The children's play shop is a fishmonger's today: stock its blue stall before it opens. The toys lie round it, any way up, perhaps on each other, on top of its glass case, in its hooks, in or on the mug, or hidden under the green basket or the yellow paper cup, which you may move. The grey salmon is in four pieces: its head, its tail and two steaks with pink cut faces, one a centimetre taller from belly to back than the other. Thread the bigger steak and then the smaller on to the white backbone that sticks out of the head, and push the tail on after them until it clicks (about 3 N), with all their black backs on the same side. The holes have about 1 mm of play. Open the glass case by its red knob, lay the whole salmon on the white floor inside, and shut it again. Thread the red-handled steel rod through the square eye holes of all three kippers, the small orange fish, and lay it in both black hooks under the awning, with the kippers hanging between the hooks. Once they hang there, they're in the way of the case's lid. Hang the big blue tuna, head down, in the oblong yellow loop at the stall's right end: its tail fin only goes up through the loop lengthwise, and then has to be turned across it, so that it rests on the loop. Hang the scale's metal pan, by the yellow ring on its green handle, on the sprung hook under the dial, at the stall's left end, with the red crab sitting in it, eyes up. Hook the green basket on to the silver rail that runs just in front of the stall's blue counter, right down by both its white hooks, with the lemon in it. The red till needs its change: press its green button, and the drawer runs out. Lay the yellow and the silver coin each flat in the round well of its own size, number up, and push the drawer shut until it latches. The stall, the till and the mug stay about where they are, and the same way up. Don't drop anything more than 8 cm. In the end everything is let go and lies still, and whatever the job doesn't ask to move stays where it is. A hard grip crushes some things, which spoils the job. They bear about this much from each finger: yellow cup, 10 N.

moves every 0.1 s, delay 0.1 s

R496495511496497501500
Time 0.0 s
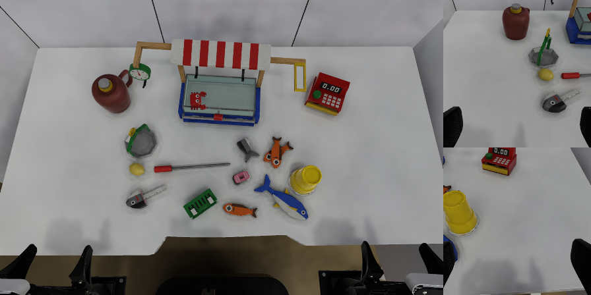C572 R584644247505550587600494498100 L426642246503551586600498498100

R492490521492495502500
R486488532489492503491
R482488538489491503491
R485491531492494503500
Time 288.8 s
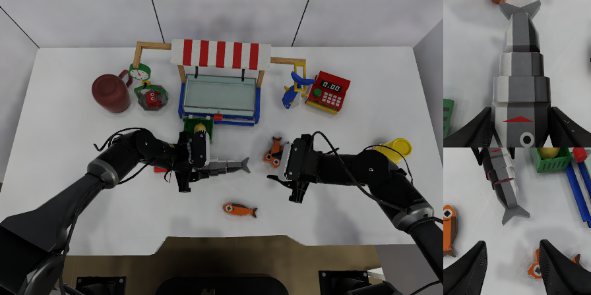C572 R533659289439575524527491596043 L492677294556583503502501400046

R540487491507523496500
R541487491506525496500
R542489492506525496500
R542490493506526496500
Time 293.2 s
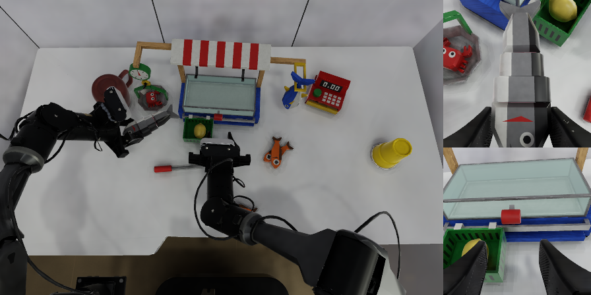C572 R500669314499539592600507499043 L448669315547584527549501413046

R499497510502504495500
R498497510502504495500
R499497508502503496500
R501497505502502497500
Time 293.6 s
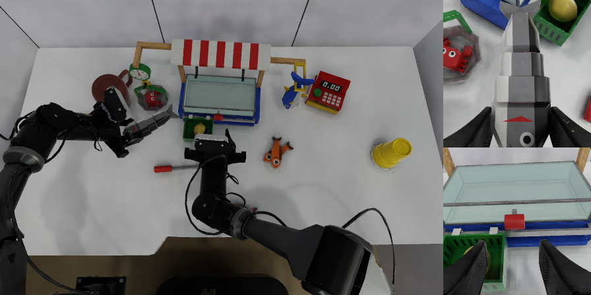C572 R498670316503539592600503495043 L448669315547584527549501413046

R502496503502501498500
R502496503502501498500
R502496503
R502496503
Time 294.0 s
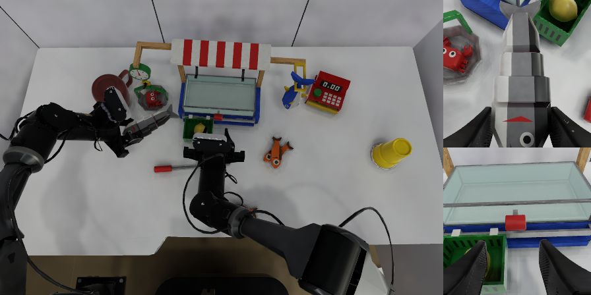C572 R498670317504538592600503495043 L448669315547584527549501413046

R502496502
R501497502
R500498501
hold
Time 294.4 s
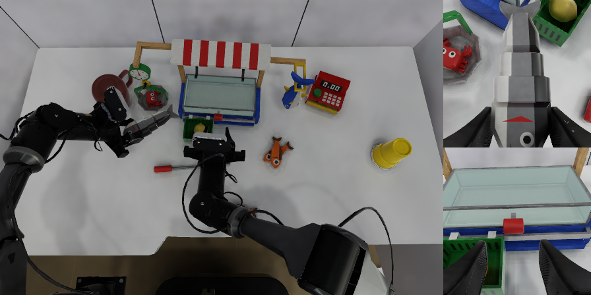C572 R499669317505537593600502494043 L448669315547584527549501413046

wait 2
R501503509
R502505515
R502505514
R499506513
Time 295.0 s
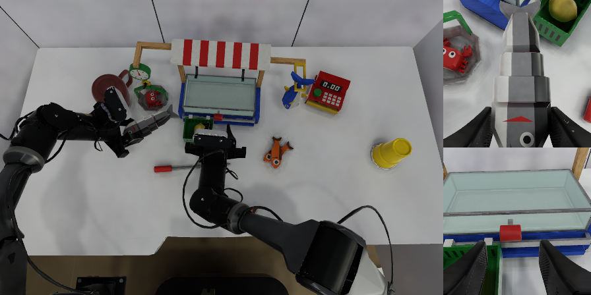C572 R500669321507536593600501492043 L448669315547584527549501413046

R497506511
R496506511
R497506510500498500500
R496504507
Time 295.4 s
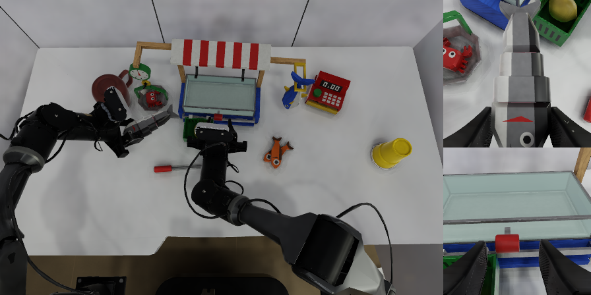C572 R501671325507536593600501492043 L448669315547584527549501413046

R496504506
R496504506
R496505507
R496505507
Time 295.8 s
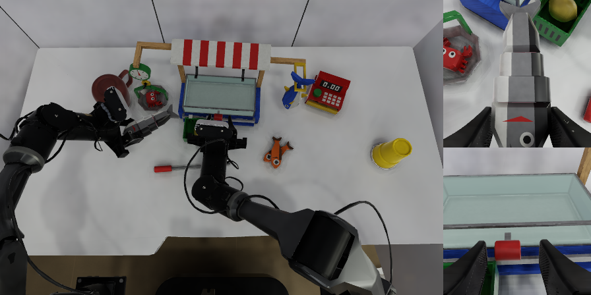C572 R501672327507535593600500492043 L448669315547584527549501413046

R496504504
R496502501
R496502500
R496502499
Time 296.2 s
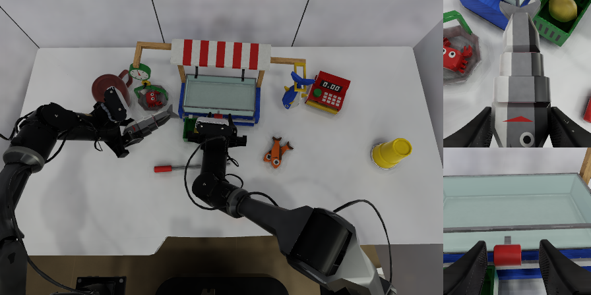C572 R501672328507535593600500492043 L448669315547584527549501413046

R496502499499498501495
R497501499499499501495
R498501500499499501490
R499500500499500501490
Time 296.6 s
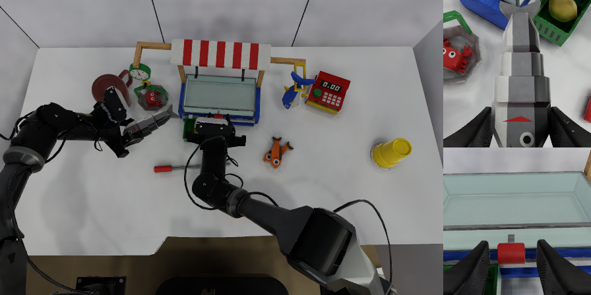C572 R500673328506536593600501494037 L448669315547584527549501413046

R500500500500500501490
R501499500500500500490
R501499500500500500490
R501500500500500500490
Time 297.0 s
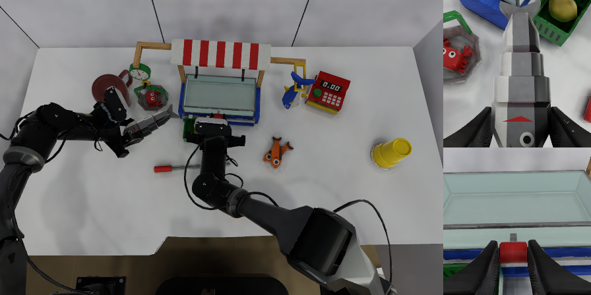C572 R500673328505536593600501494022 L448669315547584527549501413046

R501500500500500500490
R500499500500500500495
R500499500500500500495
R501500500500500500495
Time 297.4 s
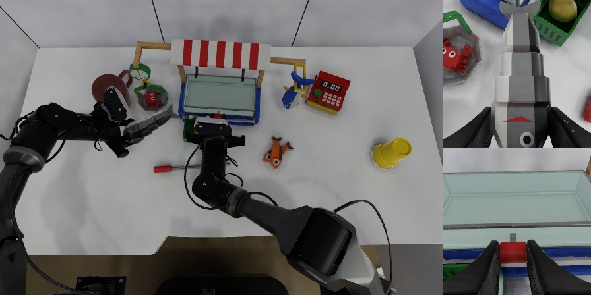C572 R500673328505536593600501494022 L448669315547584527549501413046

R500499500500500500505
R500500500
hold
R501491500501500500500
R501482501502500500500
R501474503504500500500
R502466505507501500500
R502461508509501500500
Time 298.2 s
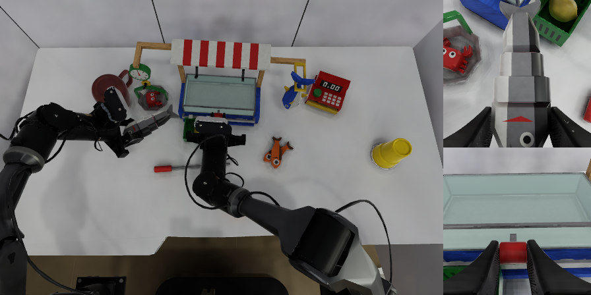C572 R500671328504536593600501495022 L448669315547584527549501413046

R502458511511501500500
R503456515512502500500
R503455518512502500500
R503457521512501500500
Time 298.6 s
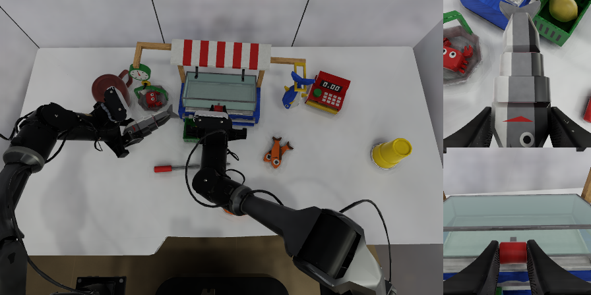C572 R500664331505531595600500495022 L448669315547584527549501413046

R503461522512501500500
R503465523512501500500
R503467524511501500500
R503471525511501500500
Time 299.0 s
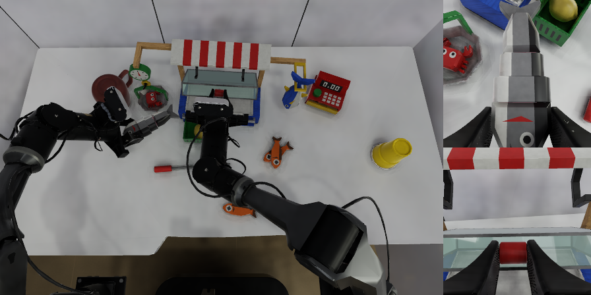C572 R500654339505521598600500495022 L448669315547584527549501413046

R503474525510501500500
R502480518508501500500
R502483516507501500500
R501485515507501500500
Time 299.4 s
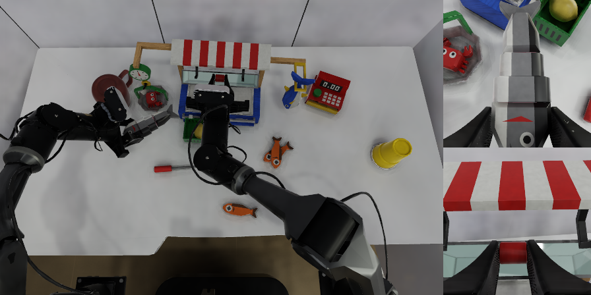C572 R501650345505514599600500495022 L448669315547584527549501413046

R501486516507501500500
R501488512506500501500
R501489510505500501500
R501490509504500501500
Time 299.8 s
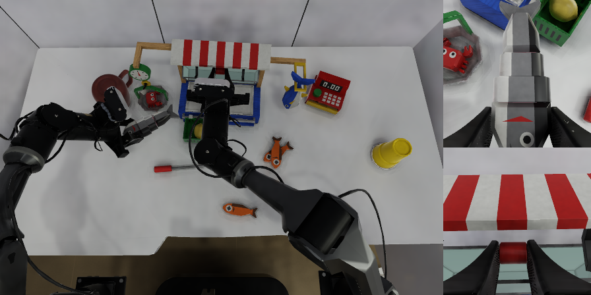C572 R501649349505510599600500495022 L448669315547584527549501413046

R501491509504500501500
R501491510504500501500
R501491511503501501500
R501491510503501501500
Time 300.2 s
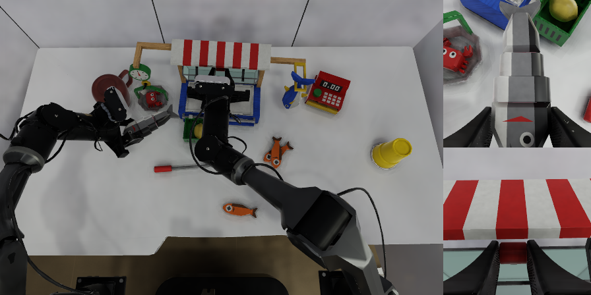C572 R501648351505508600600500495022 L448669315547584527549501413046

R500492507
R500493503
R500493502
R500494501
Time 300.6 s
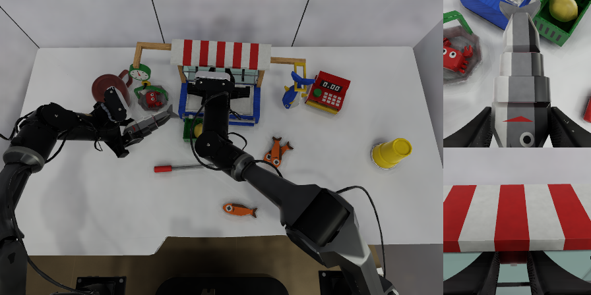C572 R501648353505508600600500495022 L448669315547584527549501413046

R500494501
R500494501
R500494501
R500495500
R500495499
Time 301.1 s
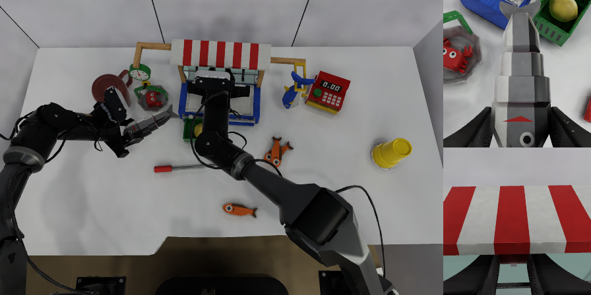C572 R501648353506508600600500494022 L448669315547584527549501413046

R500495499
R500496499
R501496499
R501496500
R501496500
R501496500
R501497500
R501497500
R501497500
R501497500
R501497500
R501497500
R501498500
R501498500
R501498500
R501498500
R501498500
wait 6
R500499500500500500517
R500499500500500500517
R498504499499499498510
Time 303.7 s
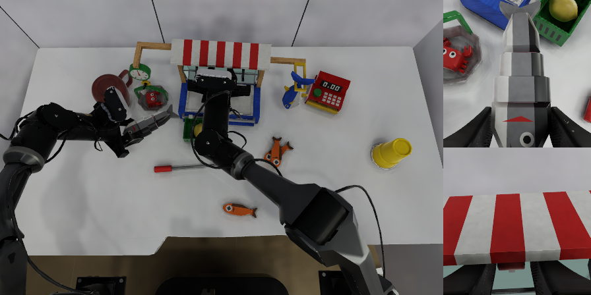C572 R503647353508506599600503492037 L448669315547584527549501413046

R496504500499497497500
R496503500499497497500
R496503500499497498500
R495504487498498498500
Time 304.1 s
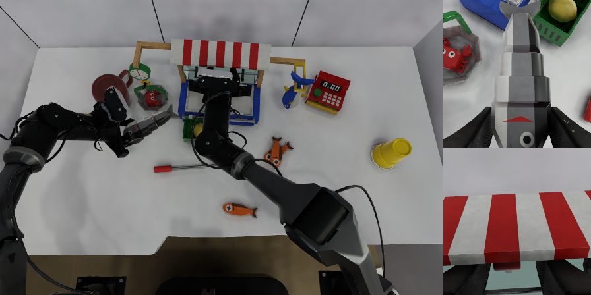C572 R503646353508505600600502492038 L448669315547584527549501413046

R494505475498498498500
R495504464498498499500
R497505459498498500500
R506505458497496503500
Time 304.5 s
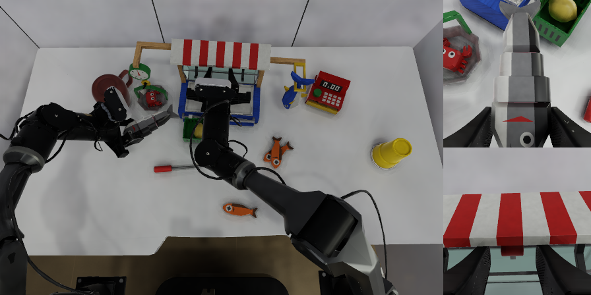C572 R501644344504506600600502496038 L448669315547584527549501413046

R514506459497494504500
R517511465496494504500
R522520468494493503500
R525525468492492502500
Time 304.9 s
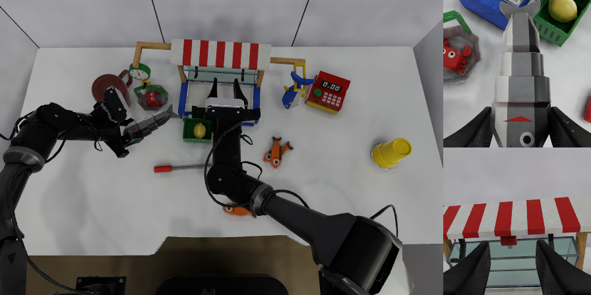C572 R506638332497504600599510503038 L448669315547584527549501413046

R526527468491491502500
R528530470489490502500
R531532472488490502500
R533534474487490501500
